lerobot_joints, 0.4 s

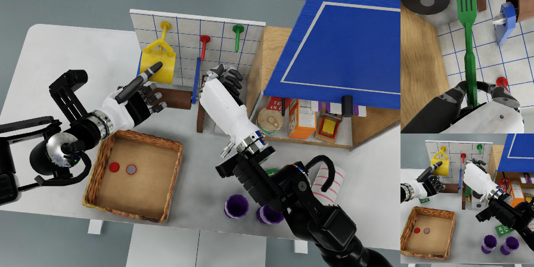R joints 33 -5 49 100 137 12 18, 497 -17 196, 91 -8 -41, 19 96 23, 4, tips -3 153 190, -4 161 211, -19 118 166, -41 124 160, -62 131 156. L joints -76 51 0 -111 -72 28 -23, 486 119 221, 78 -57 26, 40 13 -91, 63, tips 13 106 204, 12 185 213, 27 115 170, 49 119 164, 70 124 158. Camera 176 0 757, 32 3 -95, 13 -99 1
{"right_j1.pos": 33.2, "right_j2.pos": -4.6, "right_j3.pos": 49.2, "right_j4.pos": 99.6, "right_j5.pos": 137.3, "right_j6.pos": 12.5, "right_j7.pos": 17.8, "right_grip.pos": 4, "right_thumb_x.pos": -3.3, "right_thumb_y.pos": 153.1, "right_thumb_z.pos": 189.6, "right_index_x.pos": -3.9, "right_index_y.pos": 161.3, "right_index_z.pos": 210.8, "right_middle_x.pos": -19.5, "right_middle_y.pos": 118.0, "right_middle_z.pos": 166.2, "right_ring_x.pos": -41.2, "right_ring_y.pos": 123.5, "right_ring_z.pos": 160.3, "right_little_x.pos": -62.5, "right_little_y.pos": 131.1, "right_little_z.pos": 156.0, "left_j1.pos": -76.2, "left_j2.pos": 51.0, "left_j3.pos": 0.2, "left_j4.pos": -111.1, "left_j5.pos": -72.4, "left_j6.pos": 27.7, "left_j7.pos": -23.4, "left_grip.pos": 66, "left_thumb_x.pos": 12.5, "left_thumb_y.pos": 105.7, "left_thumb_z.pos": 204.1, "left_index_x.pos": 12.3, "left_index_y.pos": 185.0, "left_index_z.pos": 213.4, "left_middle_x.pos": 26.9, "left_middle_y.pos": 115.3, "left_middle_z.pos": 169.8, "left_ring_x.pos": 48.7, "left_ring_y.pos": 119.5, "left_ring_z.pos": 163.8, "left_little_x.pos": 70.2, "left_little_y.pos": 124.4, "left_little_z.pos": 157.7}

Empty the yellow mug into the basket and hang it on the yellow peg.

{"right_j1.pos": 33.1, "right_j2.pos": -4.6, "right_j3.pos": 49.1, "right_j4.pos": 99.6, "right_j5.pos": 137.4, "right_j6.pos": 12.5, "right_j7.pos": 17.9, "right_grip.pos": 0, "right_thumb_x.pos": -3.3, "right_thumb_y.pos": 152.4, "right_thumb_z.pos": 190.2, "right_index_x.pos": -3.9, "right_index_y.pos": 161.2, "right_index_z.pos": 210.8, "right_middle_x.pos": -19.5, "right_middle_y.pos": 118.0, "right_middle_z.pos": 166.2, "right_ring_x.pos": -41.2, "right_ring_y.pos": 123.5, "right_ring_z.pos": 160.3, "right_little_x.pos": -62.5, "right_little_y.pos": 131.1, "right_little_z.pos": 156.0, "left_j1.pos": -76.9, "left_j2.pos": 49.5, "left_j3.pos": 0.6, "left_j4.pos": -107.7, "left_j5.pos": -71.8, "left_j6.pos": 27.1, "left_j7.pos": -21.4, "left_grip.pos": 20, "left_thumb_x.pos": 12.5, "left_thumb_y.pos": 105.6, "left_thumb_z.pos": 204.1, "left_index_x.pos": 12.3, "left_index_y.pos": 184.5, "left_index_z.pos": 213.5, "left_middle_x.pos": 26.9, "left_middle_y.pos": 115.3, "left_middle_z.pos": 169.8, "left_ring_x.pos": 48.7, "left_ring_y.pos": 119.5, "left_ring_z.pos": 163.8, "left_little_x.pos": 70.2, "left_little_y.pos": 124.4, "left_little_z.pos": 157.7}
